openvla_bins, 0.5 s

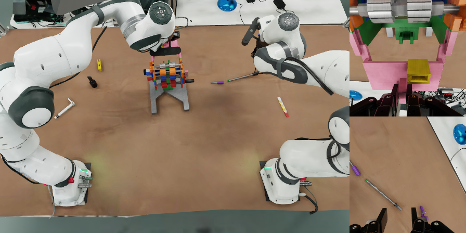R 405 -332 1105, 3 -3 100, 48 -88 -4, 42. L -46 -347 1016, -2 -7 100, -99 10 -1, 13. Camera 1172, 0 -39 -92

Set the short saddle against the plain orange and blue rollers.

162 112 151 111 132 130 127 128 128 128 128 128 128 0
